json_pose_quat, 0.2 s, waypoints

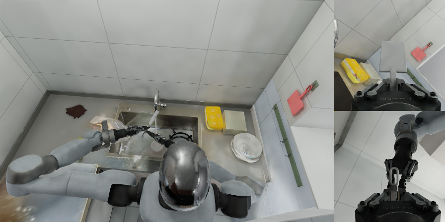R 340 178 516, 33 91 26, -55 -4 84, 14. L 363 177 531, 38 -92 -5, -61 -30 73, 14. Camera -149 42 1443, 57 3 -82, 8 -100 2
{"right": {"position": [0.340, 0.178, 0.516], "rotation": [0.336, -0.053, 0.606, 0.719], "gripper": 0.014}, "left": {"position": [0.363, 0.177, 0.531], "rotation": [0.579, 0.714, -0.128, 0.372], "gripper": 0.014}}

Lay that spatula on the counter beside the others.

{"right": {"position": [0.341, 0.178, 0.515], "rotation": [0.339, -0.049, 0.604, 0.720], "gripper": 0.045}, "left": {"position": [0.363, 0.177, 0.530], "rotation": [0.580, 0.713, -0.128, 0.372], "gripper": 0.000}}
